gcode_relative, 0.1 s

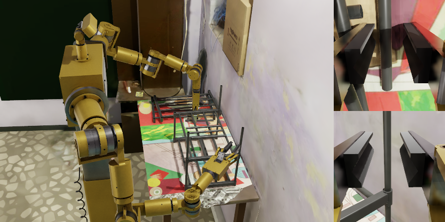R 605 -220 322, 67 74 0, 74 -67 0, 26. L 559 431 14, 0 -1 -100, -13 -99 1, 27. Camera 122 -1490 1426, 11 82 -56, 99 -13 0

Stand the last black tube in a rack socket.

T1 G91 G1 X0.0 Y0.0 Z0.0 A0.0 B0.0 C0.0 S28.3
T2 G91 G1 X0.3 Y0.4 Z0.2 A0.0 B0.0 C0.0 S27.7
